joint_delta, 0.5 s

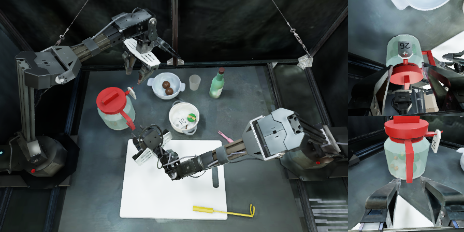R joints 9 45 -3 78 -59 -49, 78 141 75, 74 64 -21, 66 -75 0, 34. L joints 39 31 -28 -2 110 -4, 257 149 161, -27 30 -91, -74 -67 1, 51. Camera -223 11 811, 44 0 -90, -3 -100 -1

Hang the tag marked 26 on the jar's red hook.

done
